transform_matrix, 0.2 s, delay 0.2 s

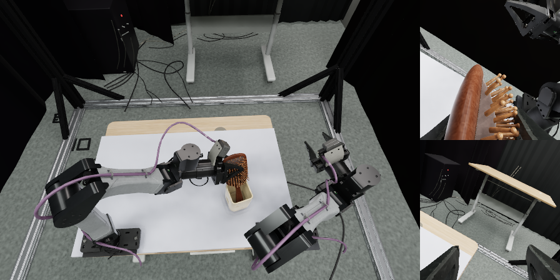R 230 -392 253, 96 29 1, 27 -88 40, 55. L 183 -134 197, 15 -96 -23, -85 -24 46, 40. Camera -141 -41 887, 53 -1 -85, -5 -100 -1
right matrix: -0.121 0.269 0.956 0.230 0.376 -0.878 0.295 -0.392 0.919 0.395 0.005 0.253; gripper: 0.055
left matrix: 0.498 -0.854 0.148 0.183 -0.131 -0.243 -0.961 -0.134 0.857 0.459 -0.233 0.197; gripper: 0.040

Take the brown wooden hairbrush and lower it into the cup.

right matrix: -0.122 0.269 0.956 0.230 0.377 -0.878 0.295 -0.392 0.918 0.396 0.005 0.253
left matrix: 0.513 -0.846 0.145 0.184 -0.131 -0.244 -0.961 -0.132 0.849 0.474 -0.236 0.190; gripper: 0.078
